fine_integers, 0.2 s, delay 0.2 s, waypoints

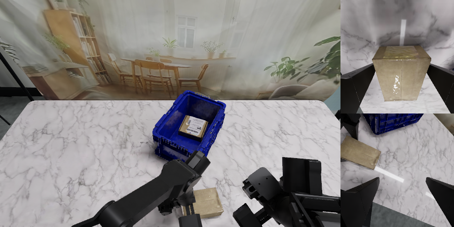R 274 -245 200, 53 -4 -85, 47 -82 33, 86. L 303 -70 39, 3 -22 -98, 99 15 0, 86. Camera 87 -10 707, 69 1 -73, 2 -100 0
27398,-24457,19962,27158,8350,7548,8567,30258,-7036,3888,19323,22534,-2148,8600

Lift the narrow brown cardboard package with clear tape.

27362,-24456,19965,27174,8331,7596,8600,30345,-7222,3054,19265,22526,-2081,8582
